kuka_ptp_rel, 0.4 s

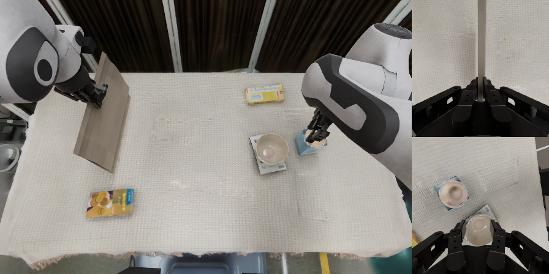R joints -1 15 -8 -114 4 115 52, 534 -320 194, -22 7 -97, -93 30 23, 42. L joints 9 1 -4 -118 0 119 -39, 552 294 297, 0 0 -100, -3 -100 0, 6. Camera 260 -22 842, 35 2 -94, 5 -100 -1

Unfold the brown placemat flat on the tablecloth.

R: GRIP(42.6)
L: PTP_REL {A1 0.87, A2 4.24, A3 1.22, A4 -0.82, A5 0.32, A6 5.01, A7 -1.32}
L: GRIP(0.0)
